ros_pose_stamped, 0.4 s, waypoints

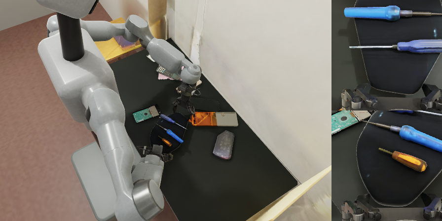R 187 -260 44, 36 43 -83, 75 -66 -2, 88. L 390 -141 53, -28 -21 -94, -41 91 -8, 89. Camera -59 -719 1286, 27 45 -85, 86 -52 0
right_pose: {position: {x: 0.1865, y: -0.2601, z: 0.0438}, orientation: {x: -0.872, y: -0.392, z: -0.263, w: 0.128}}
right_gripper: {position: 0.0882}
left_pose: {position: {x: 0.3905, y: -0.1412, z: 0.0534}, orientation: {x: 0.200, y: -0.963, z: 0.077, w: 0.161}}
left_gripper: {position: 0.0893}

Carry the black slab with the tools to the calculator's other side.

right_pose: {position: {x: 0.2060, y: -0.2283, z: 0.0525}, orientation: {x: -0.864, y: -0.397, z: -0.282, w: 0.128}}
right_gripper: {position: 0.0779}
left_pose: {position: {x: 0.3836, y: -0.1117, z: 0.0566}, orientation: {x: 0.198, y: -0.962, z: 0.082, w: 0.171}}
left_gripper: {position: 0.0779}
